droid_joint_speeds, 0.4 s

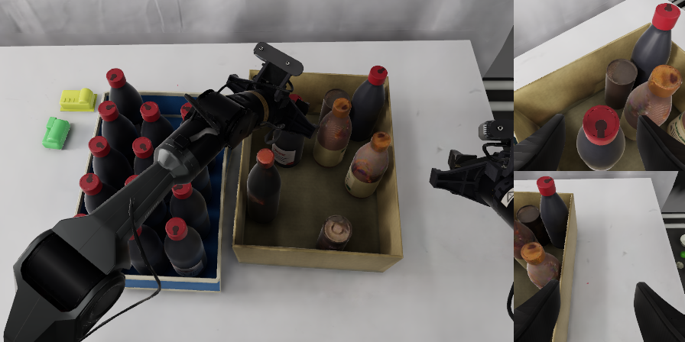R joints -3 59 -57 0 45 0, 298 -317 303, 76 -5 -64, -7 -100 0, 53. L joints -36 119 -107 -4 33 3, 461 -71 225, 60 -47 -65, -63 -78 -1, 53. Camera -3 0 865, 46 -2 -89, -2 -100 1

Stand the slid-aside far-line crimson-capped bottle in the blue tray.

[0.00, 0.00, 0.00, 0.00, 0.00, 0.00, 0.45, 0.00, 0.07, 0.00, 0.00, -0.07, 0.00, 0.46]
